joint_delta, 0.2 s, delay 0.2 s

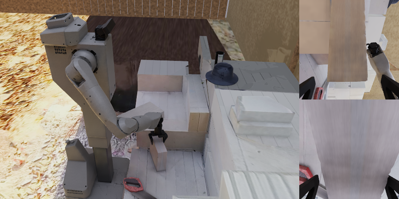R joints -43 -26 87 78 32 -39 68, 469 -50 193, 1 -16 -99, 93 36 -5, 90. L joints -47 30 -34 -84 118 -20 69, 75 186 223, 99 -16 3, -2 3 100, 90. Camera 580 -1529 1608, -10 82 -56, 99 12 0

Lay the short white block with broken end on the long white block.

R527514479463516519483500 L500500500500500500500501
